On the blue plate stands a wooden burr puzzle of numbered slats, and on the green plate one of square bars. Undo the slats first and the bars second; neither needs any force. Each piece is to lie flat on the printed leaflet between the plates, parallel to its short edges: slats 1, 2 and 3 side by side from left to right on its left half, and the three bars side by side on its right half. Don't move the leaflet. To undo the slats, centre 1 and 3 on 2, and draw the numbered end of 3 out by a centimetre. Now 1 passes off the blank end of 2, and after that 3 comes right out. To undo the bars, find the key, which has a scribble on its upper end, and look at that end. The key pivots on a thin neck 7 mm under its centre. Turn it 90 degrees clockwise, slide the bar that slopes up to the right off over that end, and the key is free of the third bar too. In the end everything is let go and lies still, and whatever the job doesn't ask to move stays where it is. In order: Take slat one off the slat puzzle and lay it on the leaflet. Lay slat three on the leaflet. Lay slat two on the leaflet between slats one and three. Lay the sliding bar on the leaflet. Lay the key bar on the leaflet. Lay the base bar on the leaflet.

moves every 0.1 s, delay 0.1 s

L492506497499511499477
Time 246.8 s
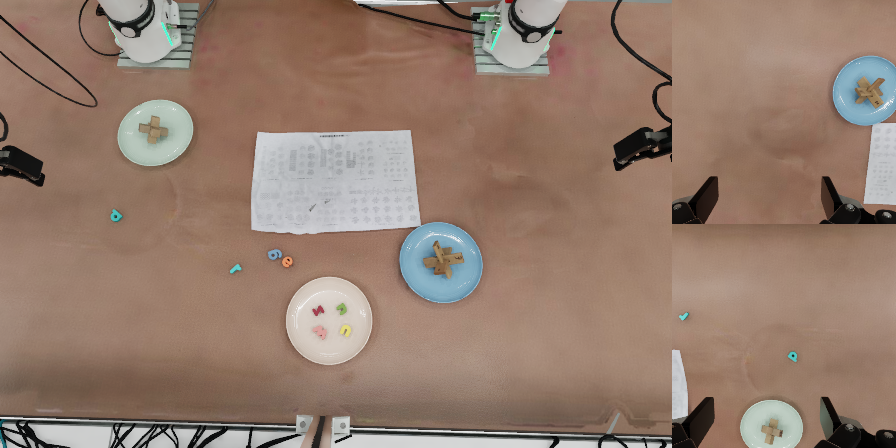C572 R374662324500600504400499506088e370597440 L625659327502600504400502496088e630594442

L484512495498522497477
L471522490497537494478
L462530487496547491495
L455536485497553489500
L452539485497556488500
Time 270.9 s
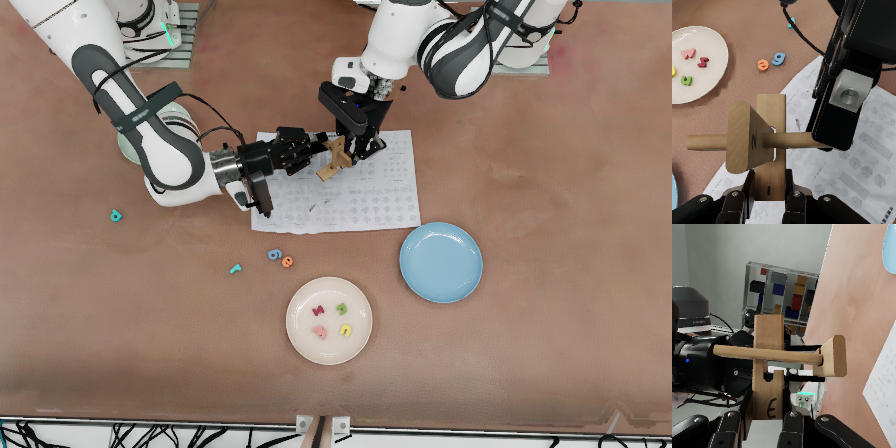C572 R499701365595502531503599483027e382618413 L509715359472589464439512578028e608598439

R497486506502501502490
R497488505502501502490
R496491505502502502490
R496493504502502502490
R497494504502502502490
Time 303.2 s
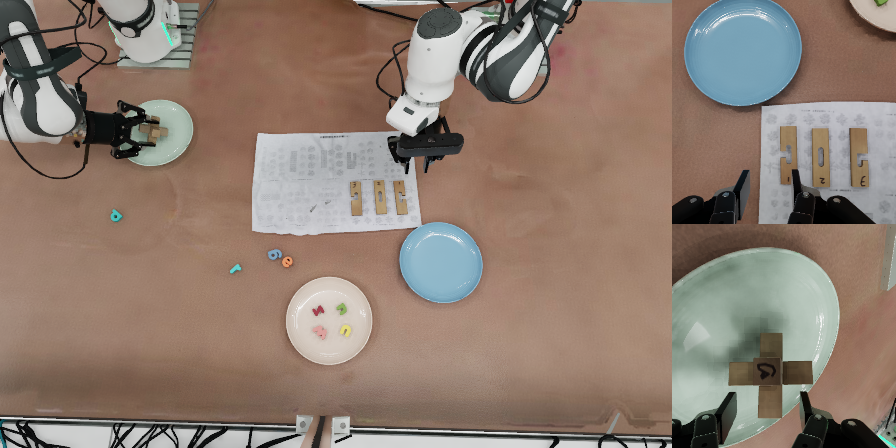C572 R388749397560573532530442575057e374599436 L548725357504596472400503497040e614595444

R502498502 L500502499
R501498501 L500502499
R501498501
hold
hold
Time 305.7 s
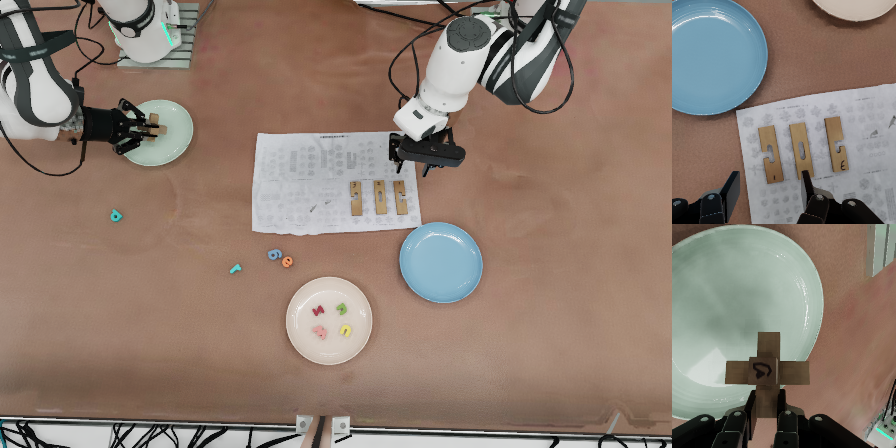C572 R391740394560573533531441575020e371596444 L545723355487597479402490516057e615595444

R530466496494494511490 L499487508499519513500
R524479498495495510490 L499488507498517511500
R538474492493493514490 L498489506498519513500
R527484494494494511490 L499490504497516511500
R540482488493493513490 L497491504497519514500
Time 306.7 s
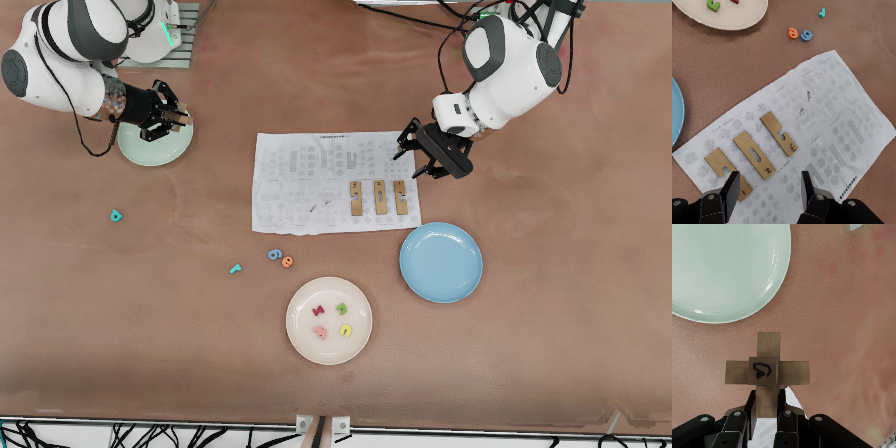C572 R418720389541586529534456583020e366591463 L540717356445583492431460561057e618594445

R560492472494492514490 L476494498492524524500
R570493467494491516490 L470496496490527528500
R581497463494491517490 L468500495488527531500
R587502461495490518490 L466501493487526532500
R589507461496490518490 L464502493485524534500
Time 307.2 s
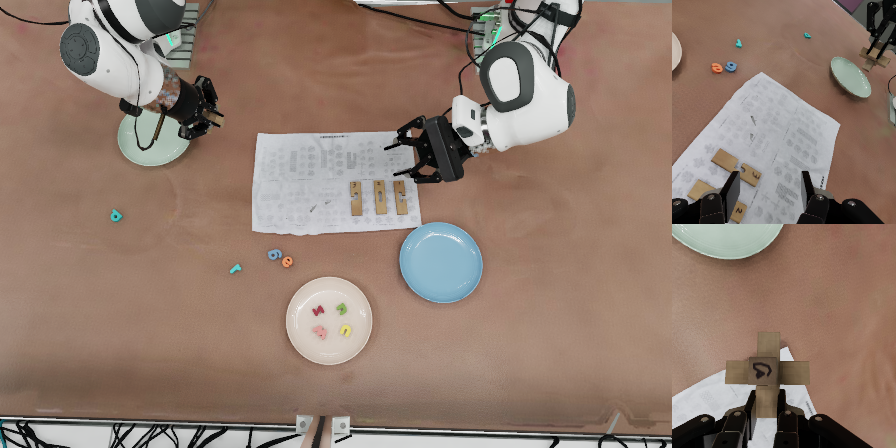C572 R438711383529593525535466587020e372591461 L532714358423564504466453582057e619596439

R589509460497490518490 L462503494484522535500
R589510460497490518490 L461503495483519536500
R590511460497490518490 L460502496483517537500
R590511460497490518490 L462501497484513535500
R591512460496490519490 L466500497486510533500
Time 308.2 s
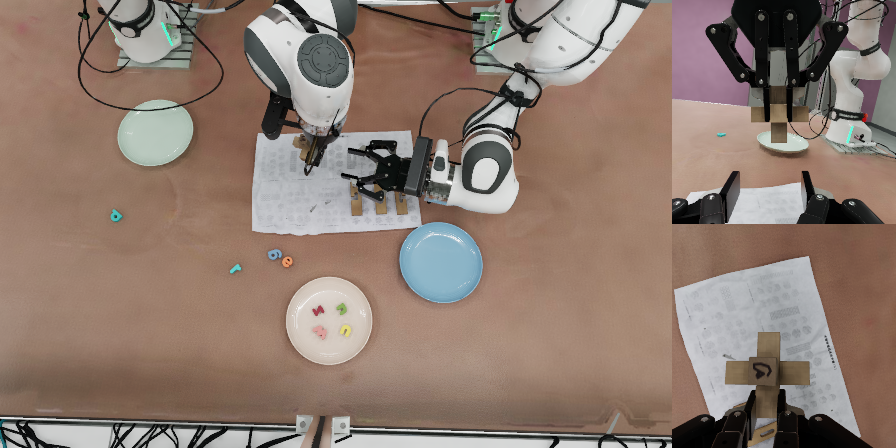C572 R496706362495598518529484595020e415617434 L506716359404505528527487595057e616621405

R507514494499497504490 L497495500
R504513496499497504490 L498496500
R503513498500497504490 L499497500
R505514498500498503490 L499497501
R506512499 L500498501
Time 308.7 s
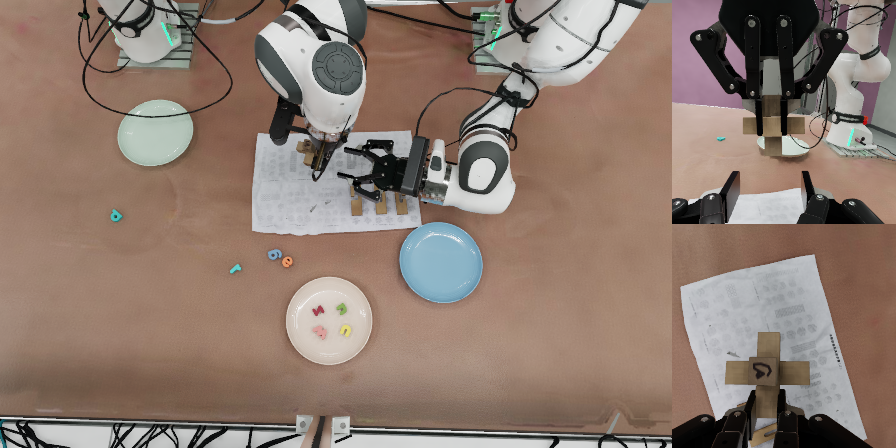C572 R497707360492598518528485595020e418621431 L504715359404504528527487595057e616621405

R505508499
R503502500
R501498501 L502501501
R499495501 L501502502
R498496502 L501501502
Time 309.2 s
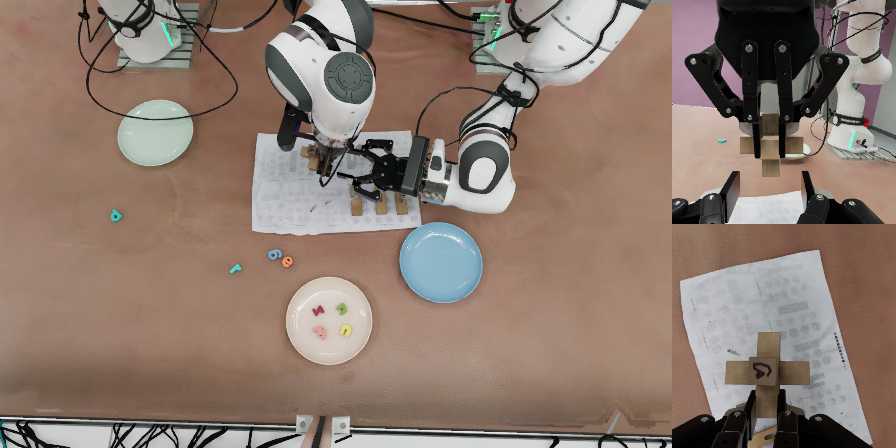C572 R499711359490598517527486595020e420625430 L504715358404504527527487596057e616621405

R498498502
R497499502
R497499502
R497499502
R497499502
R497499502
R497499502
R497500502
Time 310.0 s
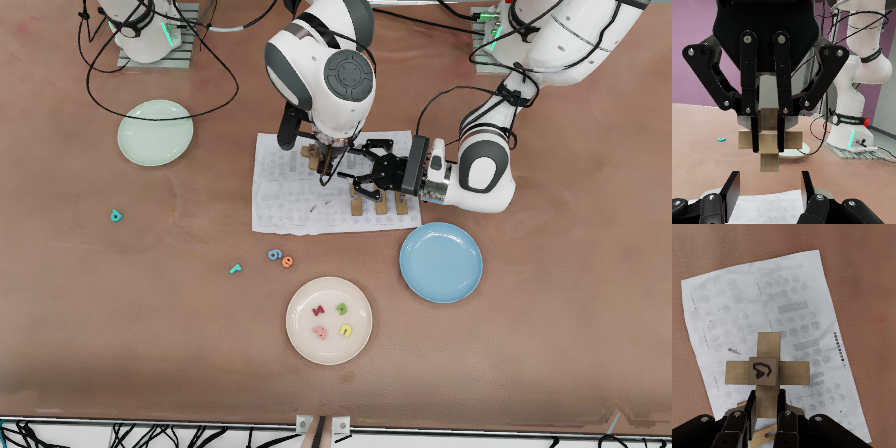C572 R499710359490598517527486595020e420624430 L505715359404504527526486595057e616621404

R498501502
hold
hold
hold
R502500499
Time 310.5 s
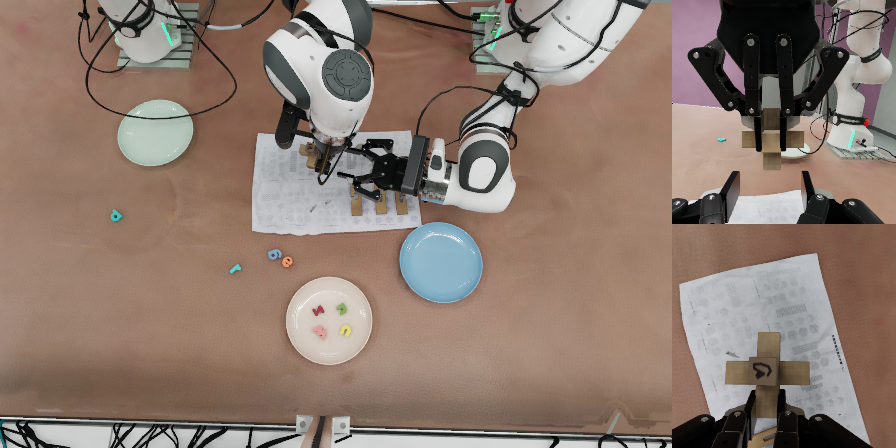C572 R498710360490598518527486595020e419624430 L505715359404504527526487596057e616621405

R502500499
R502500499
R502500499 L494503501501502501500
R502500499 L488505501501504502500
R502500499 L482505503501504502500
R502500499 L477506504501503502500
L474507503501503501500
L472508502
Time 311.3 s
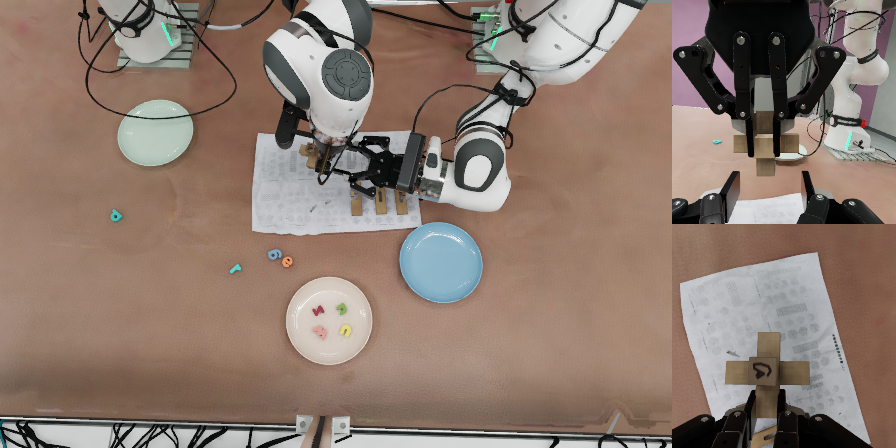C572 R499710360490598517527486595020e419623430 L502714361404503529528487595057e616621405

L473508499
L474507498
L476506497
L478505496
L481505496
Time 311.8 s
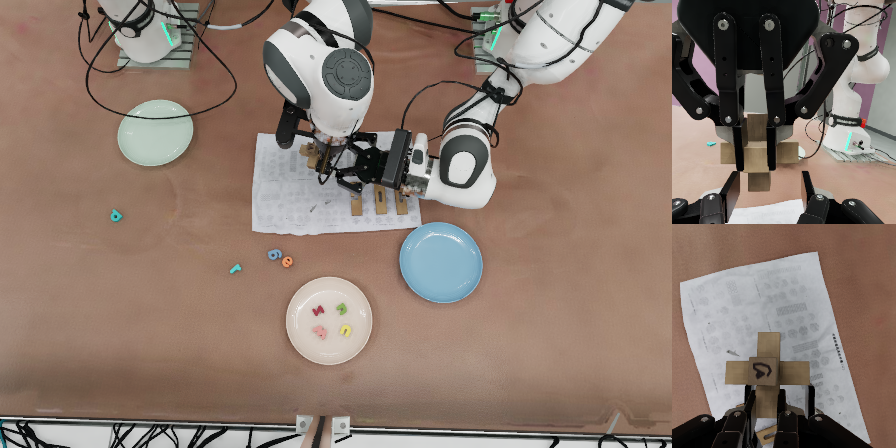C572 R499710360490598517527486595020e419623430 L495715364405504530529487595057e613622405

L483505495
L487505494
L489506494
L490506493
L491506493
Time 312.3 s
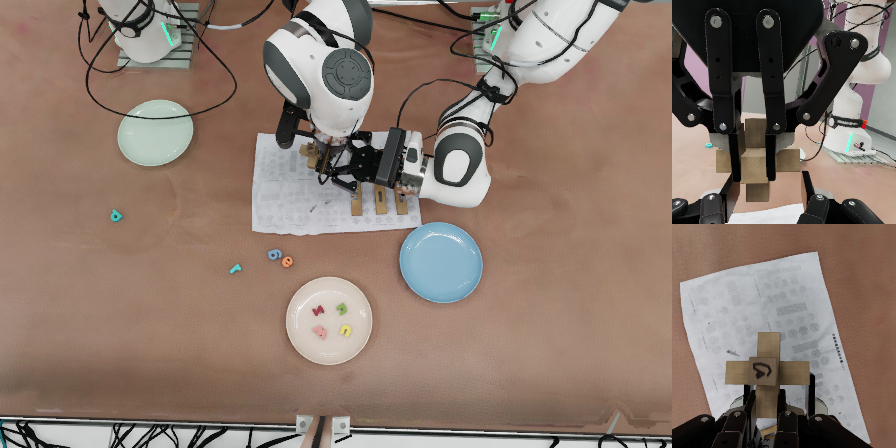C572 R499710360490598517527486595020e419623430 L493714364405504530529487595057e612623404

L491506493
L491506493
L491506494
L493505496
L497503498
hold
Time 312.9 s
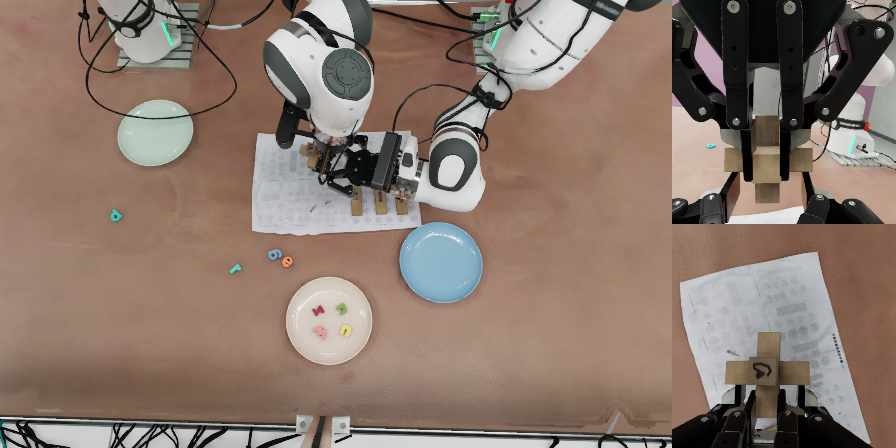C572 R499710360490598517527486595020e419623430 L491715363405502530529486595057e611625403

L502499500
L503498501
L503498502
L503499502
L503499502
L503499502
L503499503
L503499503
L502499503
L502499504
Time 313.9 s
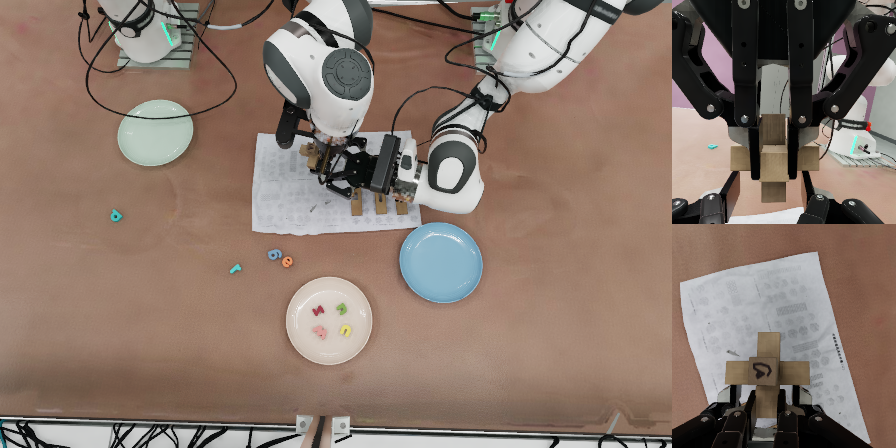C572 R499710360490598517527486595020e419623430 L490716362405502530529486595057e610626402

L502500504
L502501504
L502501503
L501500502
hold
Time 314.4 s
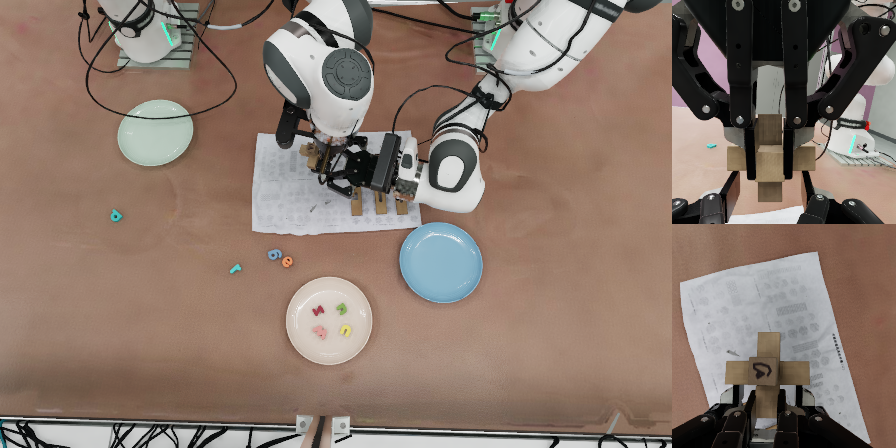C572 R499710360490598517527486595020e419623430 L490716362405502530530486595057e610626403

hold
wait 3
L500500500500500501460
L500500500500500501460
L500500500500500501460
L500500500500500501460
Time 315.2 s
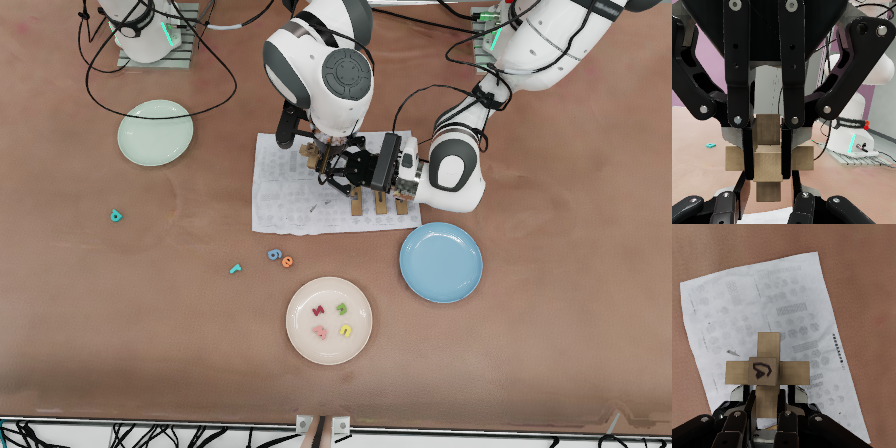C572 R499710360490598517527486595020e419623430 L491716362405503530530486594040e610625403

L500500500500500501477
L500500500500500501480
L500500500500500501480
L500500500500500501480
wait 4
R500501501499497500490
R500501501499494500490
R500501503497487499490
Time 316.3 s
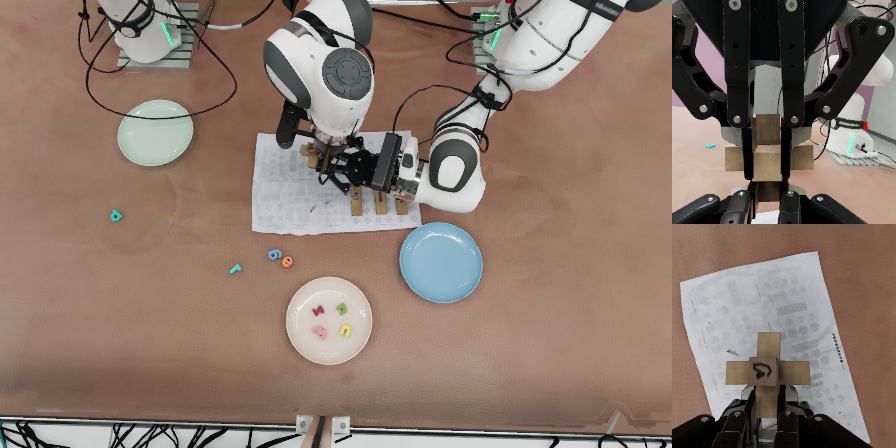C572 R499710360490598517527486595020e419623431 L491716363405502531530486594020e611626403

R499500504495481499490
R499500507493473498490
R498499510492469497490 L498499500
R496497514491465496490 L496498501
R494496517491461496490 L495497502
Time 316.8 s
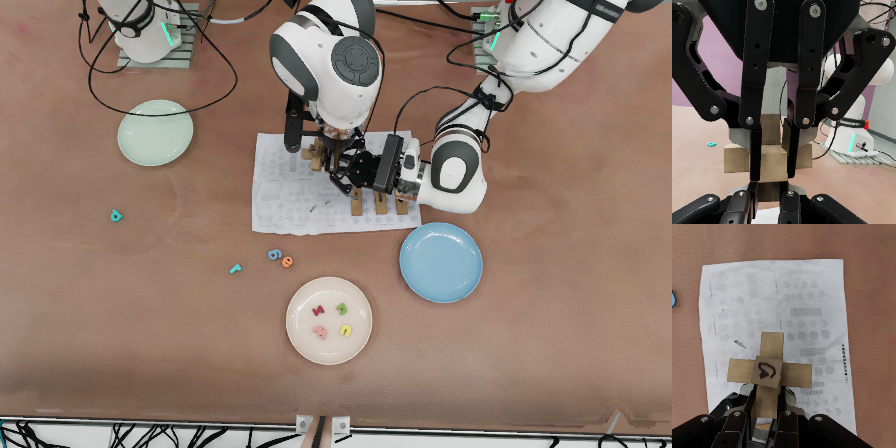C572 R500711360488599510504491599020e419621433 L492717362405502530529486595020e611626403

R493495518491460496490 L495496502
R492495518491460495490 L495496502
R491495519491460495490 L495496502
R491496519491459495490 L495497502
R489496520490459495490 L495497501
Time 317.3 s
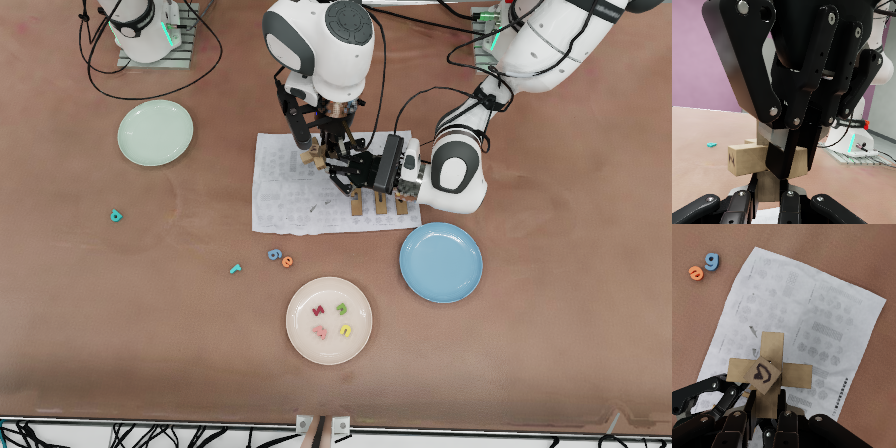C572 R499710364490599496459500591020e414612439 L492717362405502530530486594020e611626402

R489496521490459495490 L495497501
R487496521491459495490 L496497501
R486497521491460495490 L496498500
R486497519492463496490 L497498500
R486498517492466496490 L498499499
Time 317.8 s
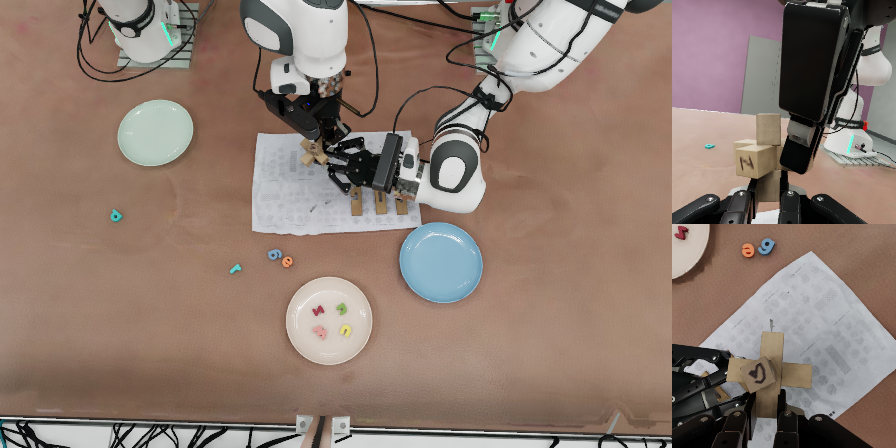C572 R496710367499599484423510563020e405604445 L491716363405502531530486594020e611626403

R487499515493471497490 L498499498
R488500513493475497490 L499500497
R489500512494479498490 L500500497
R489500511495482498490 L500500496
R490500511496487499490 L500500496
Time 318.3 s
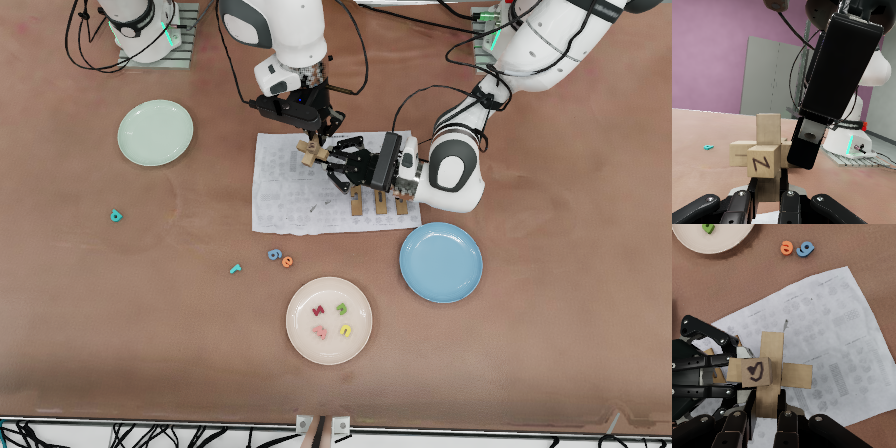C572 R494710368508597478408516537020e400600449 L491716363405501531530486594020e611626403

R491500511497491499490 L500500497
R492500511498493500490 L500500497
R492500511499494500490 L500501497
R493500511499495500490 L500501497
R493500511499495500490 L500501497
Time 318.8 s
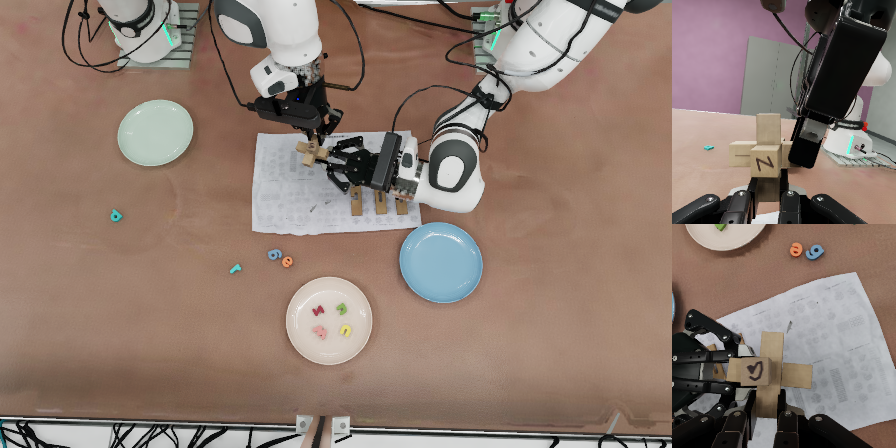C572 R493710368511597477407518531020e398599449 L490716363405501531530487594020e610626403

R493500511499496500490 L500501498
R494500511 L501501497
R495501509 L502502496
R497502508 L503503495
R498502506 L504503494
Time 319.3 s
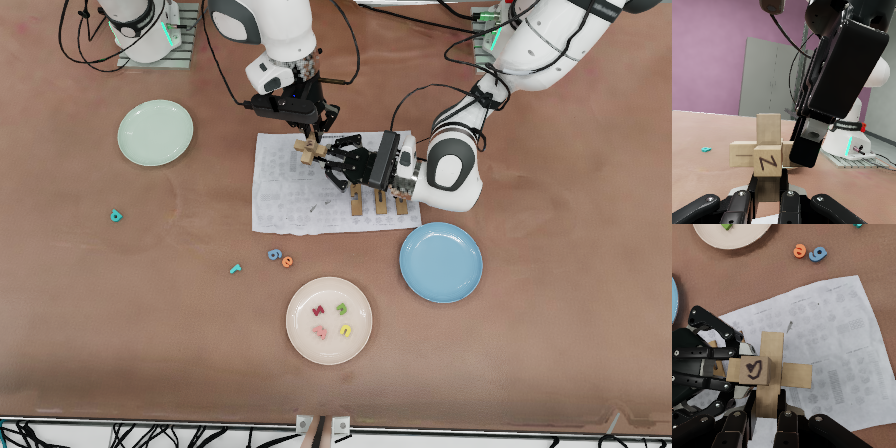C572 R492710370512596476406519527020e396598450 L489715364405501532531487594020e610626403

R499502505 L505503493
R499502505 L505503492
R499502505 L505503492
R497496503503500501490 L505503492
R496490501504499500490 L505503492
R495486497505499500490 L505503492
R495483494506500499490 L505504494
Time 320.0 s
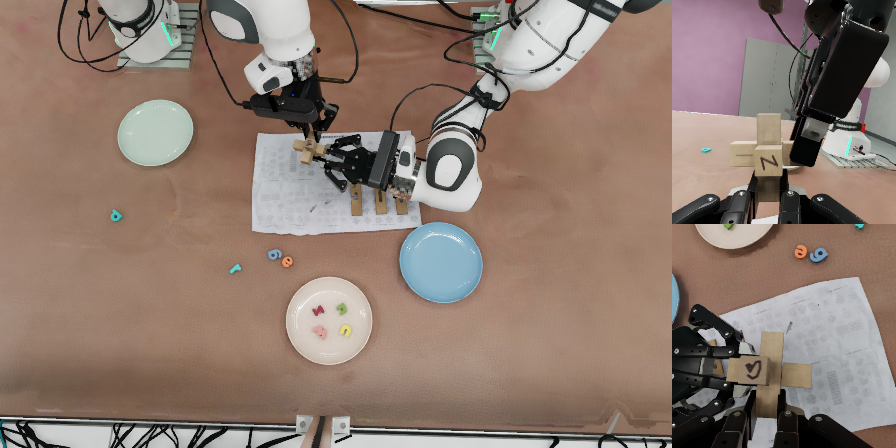C572 R491709369513596476405519525020e395598450 L489715364405501532531487594020e610626403

R496485491506501500490 L506505495
R499488488505501500490 L506507497
R500490484504502501490 L507509499
R501492481504502501490 L507510501502499497490
R501494479504502501490 L508511503502500497490
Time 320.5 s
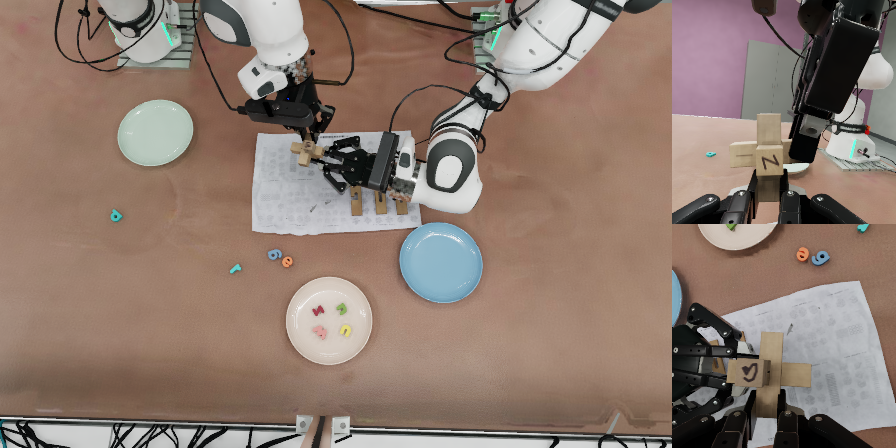C572 R490707367515597479405520524020e394598450 L488713362405500531530488595020e610626403

R502495477504502501490 L508512504502500497490
R502496479503503500490 L508513505502500497490
R502496481503503500490 L508513507502501497490
R502496482503503500490 L508513509502501497490
R501496483502503501490 L507512510502501497490
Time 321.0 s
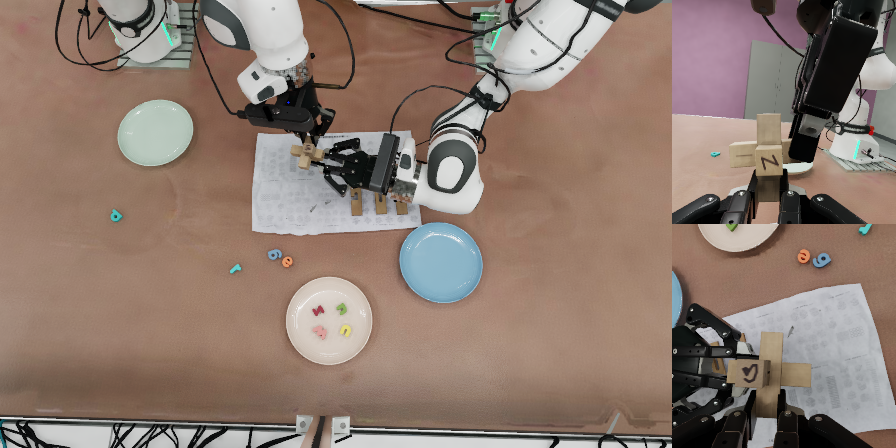C572 R490707366515597480405519523020e395598449 L489713360404500529529488595020e610626403

R501496483502503501490 L507512510502501498490
R501496483502503501490 L507512510502501498490
R502495484502503500490 L507512510502501498490
R502496486 L505506511
R502497487 L504502511
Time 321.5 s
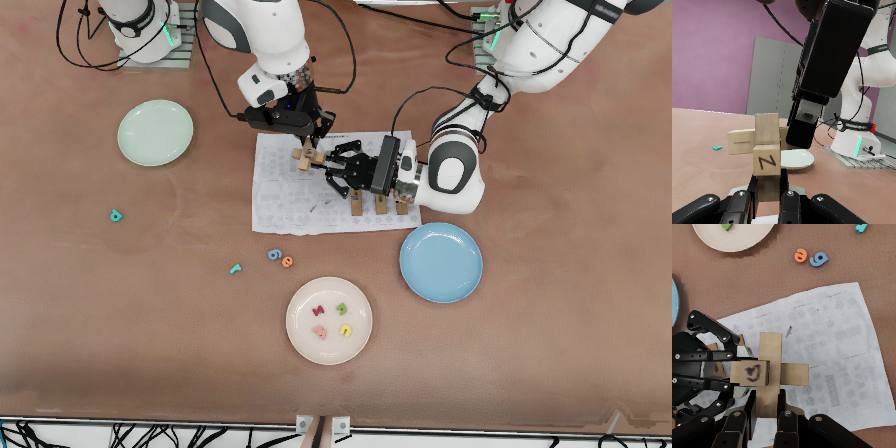C572 R490707365513597482405518526020e396599448 L490715360404502528528486595020e610626402

R501495488 L502500511
R499494489 L501499512499503500490
R499494490 L500499513499503500490
R498494490 L500499513499503500490
R498494490 L500499513499503500490
R498492499497501500490 L500499513499503500490
R498491508495502501490 L500499513499503500490
R497488517494503501490 L500499513499503500490
R496486526493503502490 L500499513499503500490
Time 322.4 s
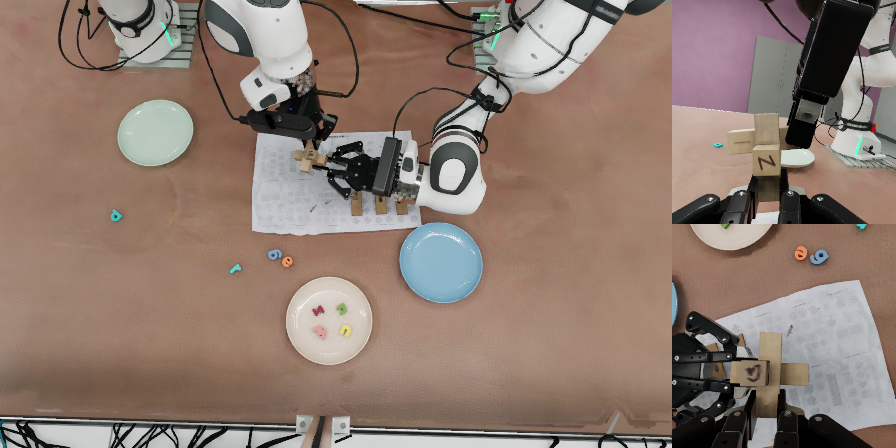C572 R491707364513598483405517527020e397599447 L490716360404502528527485595020e611626402

R495483524493503501490 L500498511499503500490
R494480521493502500490 L500498508498502500490
R493478515493501500490 L500498503
R493477510493500500490
R493476507493500500490 L502502498
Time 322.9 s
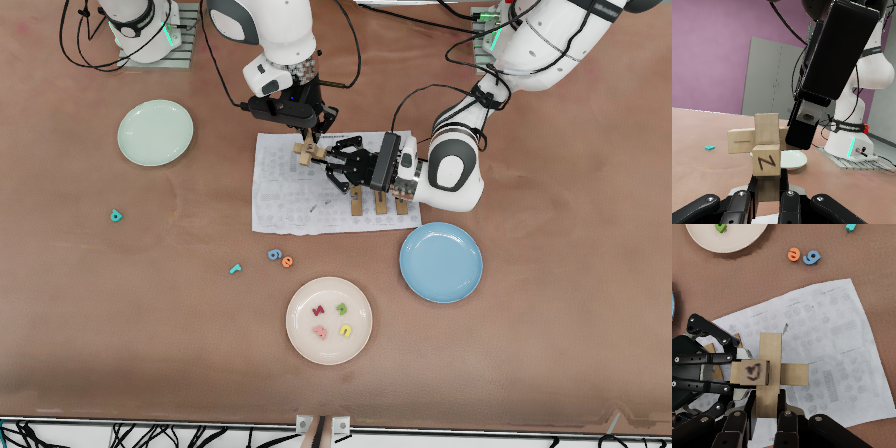C572 R491706367510597479406516529020e396598449 L490715363405501530530485594020e610626403

R493475506494501500490 L503504498
R492474504494501500490 L503506499
R491472502494501500490 L503507499
R491469500494501500490 L503508499
R490467498494501500490 L503509498
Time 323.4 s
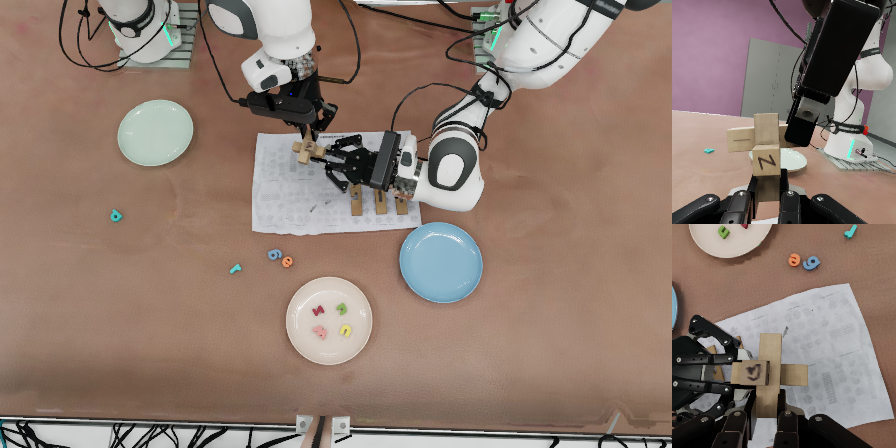C572 R490704367510597478405516528020e395598450 L490714363405501530530486594020e610625403

R489465496494501500490 L504510498
R488462493494501500490 L504511498
R489464493494501500490 L505513498
R490467493495501500490 L505514498
R490469493495501499490 L506516498
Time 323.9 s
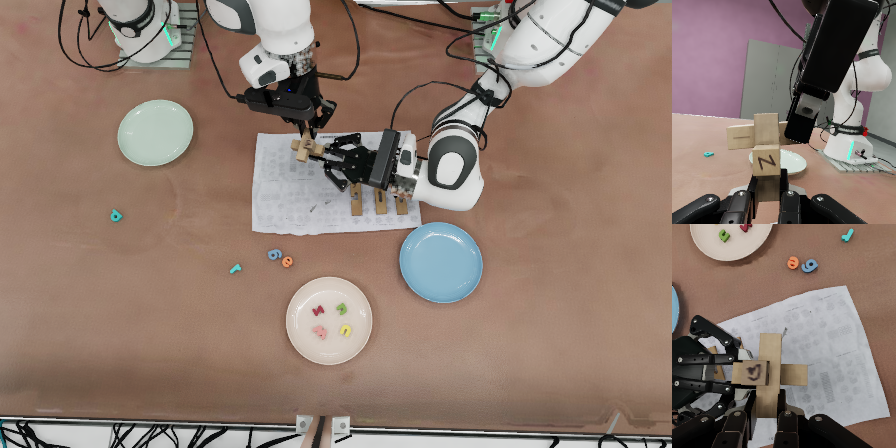C572 R490702367509597477405516529020e394597451 L489712363405500531530487594020e611624404

R490470494494501499490 L506517498
R490470494494501499490 L506517498
R490471494494501499490 L506517498
R490471494495500499490 L506517498
R490471494495500499490 L506517498
R492476495494501499490 L506517498
R493480496494501500490 L506517498
R495485497493501500490 L506517498
R496490499493501500490 L506517498
R498494500493501500490 L506517499
R499499501493501499490 L506517498
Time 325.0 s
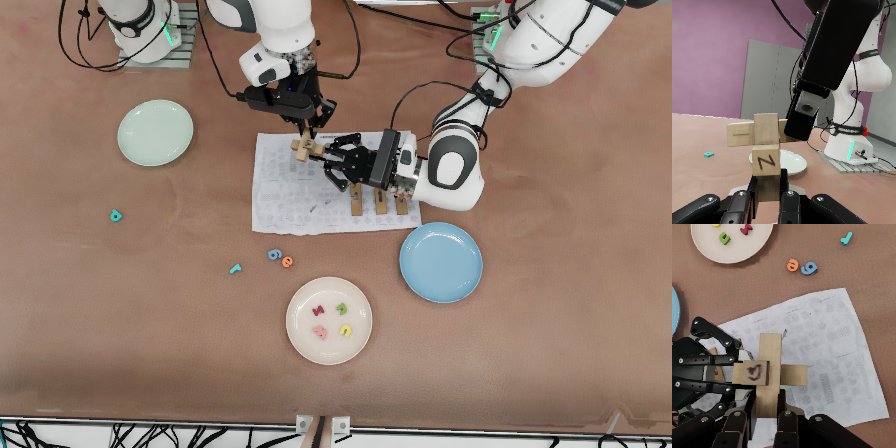C572 R490701367508597476405515529020e394597451 L489712363405500531530487594020e611624404

R500503501493501499490 L505516498
R501506502493501499490 L505514497
R504510504494500499490 L501506497
R506514507495500499490 L497499498
R507512507495500498490 L496496498
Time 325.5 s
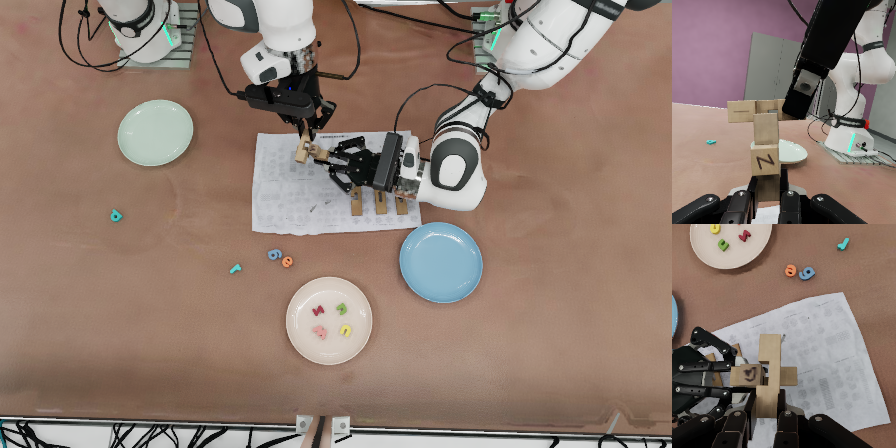C572 R489703367507596473406515529020e394597451 L492717363405503530529485595020e611625403

R507510506496500498490 L496494497
R506508506496499498490 L495493497
R506506506496499498490 L495492497
R506505506496499498490 L496493498
R506505506497499498490 L497495499
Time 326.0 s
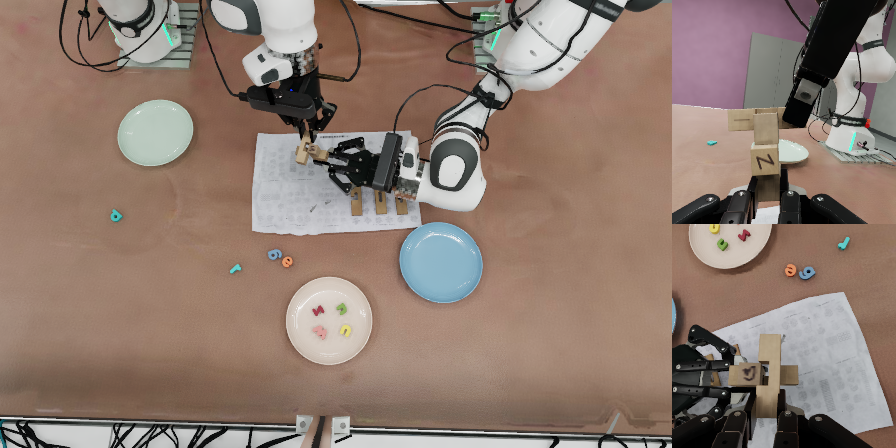C572 R489704367507596472406515529020e395597451 L491717363405503530529486595020e611625403

R505504507 L499497500
R504502506 L500499499
R503500504 L501500498
R502499504 L500500497
R501499504 L500500497
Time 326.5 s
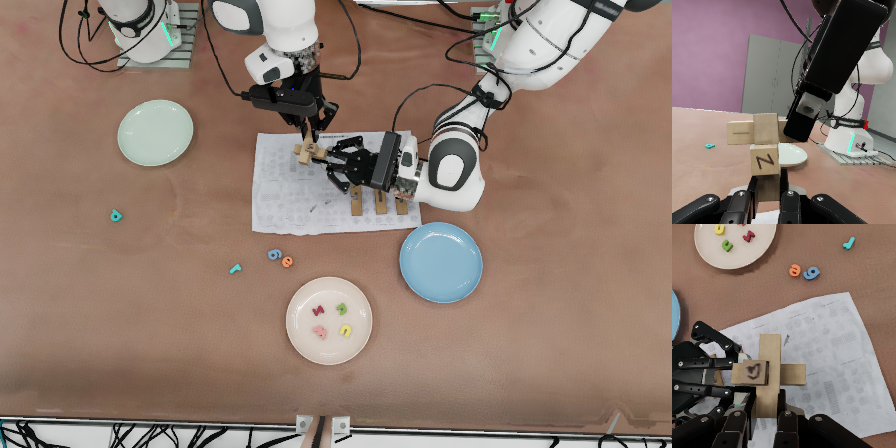C572 R490706367508595470406517528020e395597451 L490716363405503531530487594020e610625403

R501499504 L500500497
R501499504 L500500497
R500498501499501500490 L500500497
R499498498498502501490 L500500497
R497497495497502501490 L500499497
R496497492497502501490 L500500497
R495495492497501502490 L500500497
